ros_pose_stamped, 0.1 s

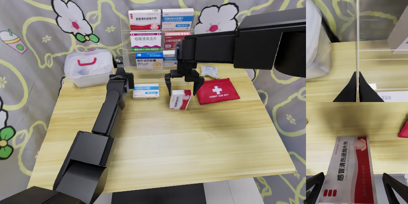R 540 -93 105, -49 -1 -87, 1 -100 1, 98. L 667 164 64, 82 1 -57, 1 -100 -1, 3. Base. Camera 219 28 577, 51 0 -86, -1 -100 -1
right_pose: {position: {x: 0.5398, y: -0.0925, z: 0.1054}, orientation: {x: 0.967, y: 0.001, z: -0.253, w: 0.004}}
right_gripper: {position: 0.0981}
left_pose: {position: {x: 0.6669, y: 0.1643, z: 0.0641}, orientation: {x: -0.886, y: -0.004, z: -0.464, w: 0.006}}
left_gripper: {position: 0.0029}
base: {forward: 0.0000, left: 0.0000, turn_left: 0.000}

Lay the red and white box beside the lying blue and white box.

right_pose: {position: {x: 0.5362, y: -0.0920, z: 0.1008}, orientation: {x: 0.967, y: -0.001, z: -0.256, w: 0.002}}
right_gripper: {position: 0.0991}
left_pose: {position: {x: 0.6669, y: 0.1644, z: 0.0642}, orientation: {x: -0.886, y: -0.004, z: -0.464, w: 0.006}}
left_gripper: {position: 0.0000}
base: {forward: -0.0002, left: 0.0000, turn_left: 0.000}
